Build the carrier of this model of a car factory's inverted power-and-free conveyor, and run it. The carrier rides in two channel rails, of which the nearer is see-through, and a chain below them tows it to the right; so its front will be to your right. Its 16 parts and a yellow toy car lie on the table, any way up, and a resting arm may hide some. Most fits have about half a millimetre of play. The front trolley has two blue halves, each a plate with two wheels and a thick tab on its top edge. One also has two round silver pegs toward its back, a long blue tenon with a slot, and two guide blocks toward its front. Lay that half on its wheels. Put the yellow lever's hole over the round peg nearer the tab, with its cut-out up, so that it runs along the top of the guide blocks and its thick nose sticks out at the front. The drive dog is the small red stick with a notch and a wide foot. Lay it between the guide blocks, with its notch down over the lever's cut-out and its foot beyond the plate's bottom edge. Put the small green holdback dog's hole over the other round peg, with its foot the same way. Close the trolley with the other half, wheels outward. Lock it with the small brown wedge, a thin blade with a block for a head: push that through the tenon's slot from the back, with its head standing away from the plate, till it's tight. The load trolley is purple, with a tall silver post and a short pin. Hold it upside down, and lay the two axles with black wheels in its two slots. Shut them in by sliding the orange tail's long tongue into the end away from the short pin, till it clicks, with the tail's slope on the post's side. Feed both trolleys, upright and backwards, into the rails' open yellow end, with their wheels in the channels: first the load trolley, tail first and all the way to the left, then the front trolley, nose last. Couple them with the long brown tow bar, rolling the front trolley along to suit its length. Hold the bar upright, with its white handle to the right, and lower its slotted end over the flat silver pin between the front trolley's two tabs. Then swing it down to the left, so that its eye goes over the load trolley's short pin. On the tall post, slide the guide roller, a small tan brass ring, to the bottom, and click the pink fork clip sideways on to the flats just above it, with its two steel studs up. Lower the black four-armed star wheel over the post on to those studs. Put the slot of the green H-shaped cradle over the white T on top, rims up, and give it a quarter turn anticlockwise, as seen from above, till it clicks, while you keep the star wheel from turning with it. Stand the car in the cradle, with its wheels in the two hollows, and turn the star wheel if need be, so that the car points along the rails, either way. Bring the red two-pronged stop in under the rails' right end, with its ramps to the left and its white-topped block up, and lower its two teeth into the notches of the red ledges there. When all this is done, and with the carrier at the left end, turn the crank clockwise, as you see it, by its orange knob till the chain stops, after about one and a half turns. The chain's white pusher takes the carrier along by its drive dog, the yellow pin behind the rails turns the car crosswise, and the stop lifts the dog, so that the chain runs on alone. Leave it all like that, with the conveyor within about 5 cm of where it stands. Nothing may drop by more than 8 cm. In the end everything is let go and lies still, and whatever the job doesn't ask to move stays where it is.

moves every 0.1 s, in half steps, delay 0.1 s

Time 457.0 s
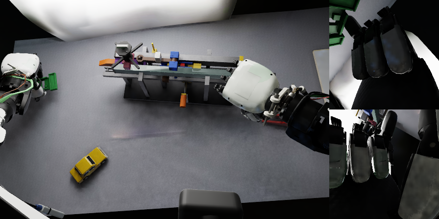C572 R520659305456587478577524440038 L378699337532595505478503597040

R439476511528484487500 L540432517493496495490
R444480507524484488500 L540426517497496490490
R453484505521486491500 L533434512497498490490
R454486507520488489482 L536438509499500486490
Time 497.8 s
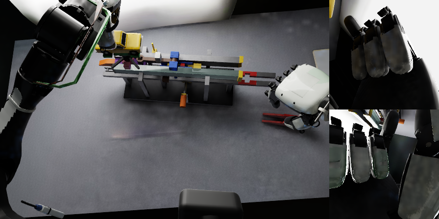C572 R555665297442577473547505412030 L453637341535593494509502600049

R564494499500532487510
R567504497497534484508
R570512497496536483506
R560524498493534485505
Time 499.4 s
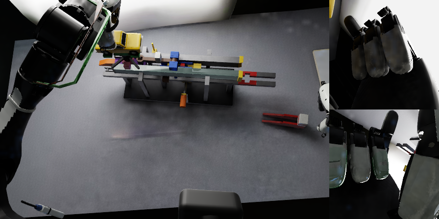C572 R582690299446584507483498401035 L453637341535593494509502600049

R505540496501504502500
R503534497503502503500
R500528497503502503500
R503522497
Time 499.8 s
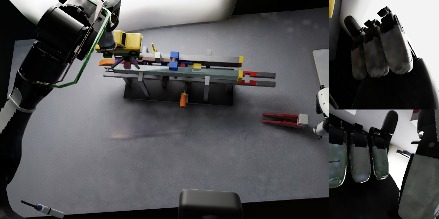C572 R583695299445583510481500402035 L453637341535593494509502600049

R500520497500502503500
R500518500
R500516500501502502500
R500516500
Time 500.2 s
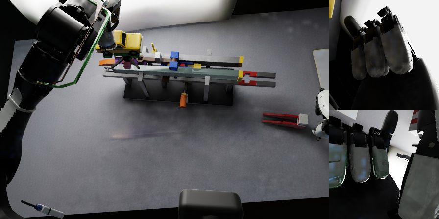C572 R584698299444582512479500402035 L453637341535593494509502600049

R499510498
R499506498
hold
hold
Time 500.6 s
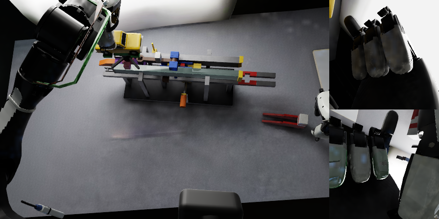C572 R584699299444582512479500402035 L453637341535593494509502600049

hold
R475510505501500502500
R451520509
R445522511
R450518512501500507500
R469512507
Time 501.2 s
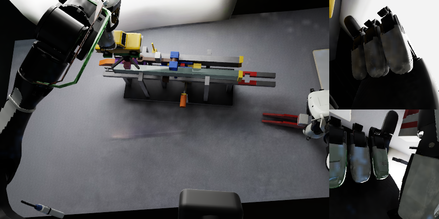C572 R577703300444582512478500402035 L453637341535593494509502600049

R477508506
R487504503501500502463
R491502502501500502463
R497500500500500500476
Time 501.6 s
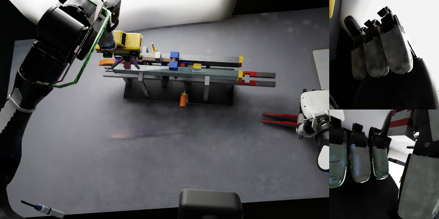C572 R575704301444582513478500402027 L453637341535593494509502600049

R497500500500500500476
R497500500500500500476
R497488500
R497476497
R497452497
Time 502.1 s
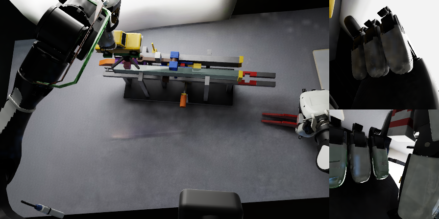C572 R574703300443582512479499402027 L453637341535593494509502600049

R503434503
R505448506
R505470509
R504490502
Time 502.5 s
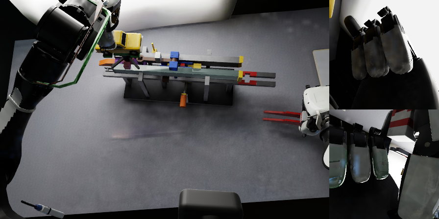C572 R575694301444582513478500402027 L453637341535593494509502600049

hold
hold
hold
hold
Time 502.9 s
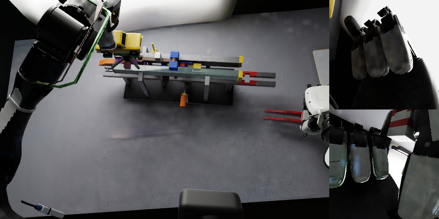C572 R574694300444582512478500402027 L453637341535593494509502600049

hold
R491484508
R483466514500500503490
R467444542505498509490
R463430566509498511490
R456440579510496515490
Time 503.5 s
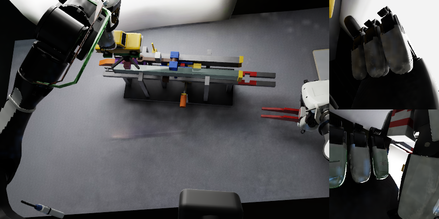C572 R570688304443581509480497402027 L453637341535593494509502600049

R459454583510494515490
R464470573506494511490
R469482548505496509490
R473490543504496507490
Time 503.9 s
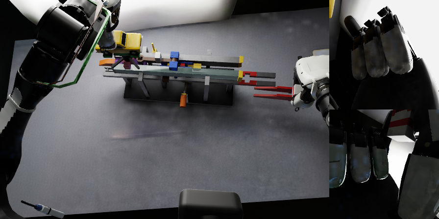C572 R565682317438578511483500401027 L453637341535593494509502600049

R482496538500496503490
R486498540501496502490
R485496535
R487498526500496503490
